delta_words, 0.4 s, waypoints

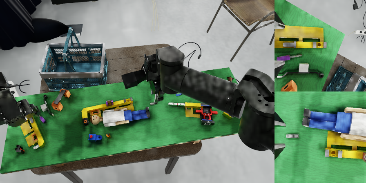R 77 725 457, 0 100 0, -30 0 95, 33. L -408 717 356, -20 94 28, 82 0 57, 58. Camera 937, 0 84 55, 100 0 0

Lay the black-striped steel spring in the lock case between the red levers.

R left 2 down 44 away 3 ccw 1 open 1 L right 0 open 1
